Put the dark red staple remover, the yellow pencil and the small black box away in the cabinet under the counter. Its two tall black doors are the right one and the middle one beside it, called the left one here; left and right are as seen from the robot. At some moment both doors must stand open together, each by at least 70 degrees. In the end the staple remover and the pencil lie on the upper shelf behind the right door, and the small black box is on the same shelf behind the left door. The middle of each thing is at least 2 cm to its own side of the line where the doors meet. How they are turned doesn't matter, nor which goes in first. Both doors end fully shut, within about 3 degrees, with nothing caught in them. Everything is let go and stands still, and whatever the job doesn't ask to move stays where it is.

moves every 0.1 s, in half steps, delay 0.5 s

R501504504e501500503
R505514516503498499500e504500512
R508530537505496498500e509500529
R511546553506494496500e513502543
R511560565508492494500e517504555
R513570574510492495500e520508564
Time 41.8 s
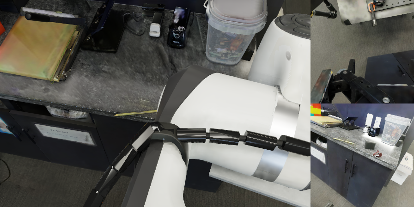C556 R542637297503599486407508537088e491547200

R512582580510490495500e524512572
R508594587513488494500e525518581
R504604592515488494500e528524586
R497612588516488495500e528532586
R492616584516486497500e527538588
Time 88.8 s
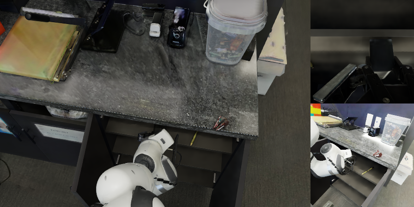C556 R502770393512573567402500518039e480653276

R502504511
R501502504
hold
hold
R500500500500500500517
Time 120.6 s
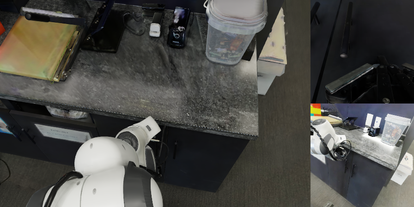C556 R487750382509585552401500517000e475615278

R488436437484500503540
R492444438484500503540
R493454447486500504540
R495478471493500502540
R499494489497500501539
R502506501498500499529
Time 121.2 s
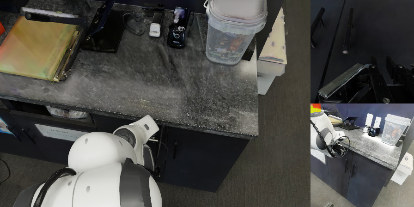C556 R485739373508589544401500517035e475604275

R499504502500500500520
R500500500500500500511
hold
hold
hold
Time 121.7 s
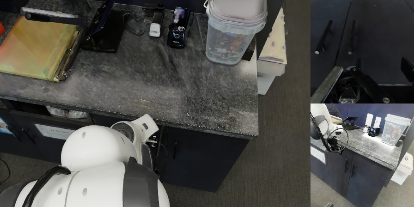C556 R484735367507591540401500517077e477593272

hold
hold
hold
hold
hold
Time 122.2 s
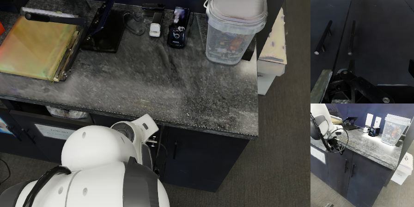C556 R484735367507591540401500517088e477594272

hold
hold
hold
hold
hold
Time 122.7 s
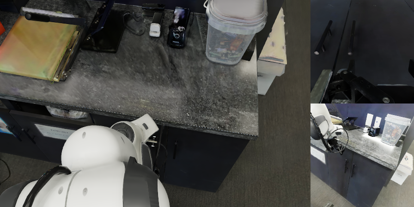C556 R484735367507591540401500517088e477594272

hold
hold
hold
hold
hold
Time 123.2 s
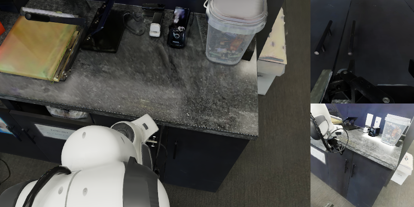C556 R484735367507591540401500517088e477594272

done
